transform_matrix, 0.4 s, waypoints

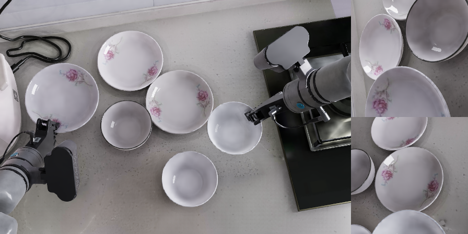R 365 -166 111, 15 36 -92, 48 -84 -26, 4. L 413 236 78, 64 -17 -75, -73 20 -66, 4. Camera 119 31 938, 31 -5 -95, -16 -99 0
right matrix: 0.867 0.476 0.147 0.365 0.401 -0.842 0.362 -0.166 0.296 -0.255 -0.921 0.111; gripper: 0.004
left matrix: -0.259 -0.725 0.638 0.413 -0.966 0.196 -0.169 0.236 -0.003 -0.660 -0.751 0.078; gripper: 0.004

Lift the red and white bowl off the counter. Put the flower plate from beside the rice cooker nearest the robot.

right matrix: 0.829 0.548 0.117 0.360 0.473 -0.796 0.377 -0.022 0.299 -0.257 -0.919 0.133; gripper: 0.000
left matrix: -0.449 -0.675 0.586 0.277 -0.894 0.342 -0.291 0.273 -0.004 -0.654 -0.757 0.058; gripper: 0.000
